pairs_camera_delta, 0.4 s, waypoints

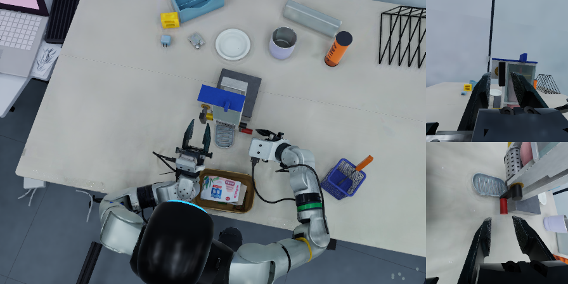R 124 -13 1124, -54 -35 76, 23 -94 -26, 35. L -33 -40 993, 20 -96 -19, 96 23 -17, 33. Camera 1130, 0 -28 -96

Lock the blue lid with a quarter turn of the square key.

R: rotation rx=+0.0 ry=+0.0 rz=-0.1 grip=+1 | L: position x=+3 y=-13 z=+2 rotation rx=-0.6 ry=-0.4 rz=+0.1 grip=+1
